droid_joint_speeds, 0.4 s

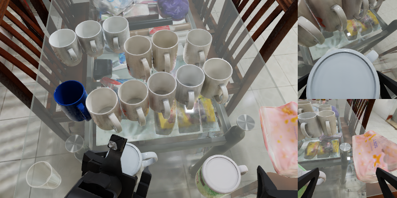R joints 5 5 -2 -104 -4 0 33, 439 -243 108, 92 -3 -40, -2 -100 2, 99. L joints 9 -2 -11 95 7 -8 -59, 467 98 73, 65 -25 -72, -35 -94 1, 99. Camera 333 31 578, 52 2 -85, 1 -100 -2

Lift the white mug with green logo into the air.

[0.00, 0.00, 0.00, 0.00, 0.00, 0.00, 0.00, 0.01, 0.00, 0.01, 0.01, 0.00, 0.00, 0.00, -0.01, 0.55]
